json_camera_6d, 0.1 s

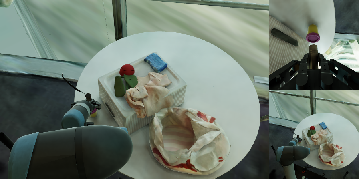R -214 60 1082, 1 -19 98, -100 -2 1, 24. Camera 1034, 0 -59 -81
{"arm": {"position": [-0.214, 0.060, 1.082], "rotation": [-0.018, 0.981, 0.195, -1.000, -0.020, 0.007], "gripper": 0.024}}

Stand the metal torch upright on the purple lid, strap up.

{"arm": {"position": [-0.214, 0.063, 1.084], "rotation": [-0.018, 0.980, 0.196, -1.000, -0.020, 0.006], "gripper": 0.000}}
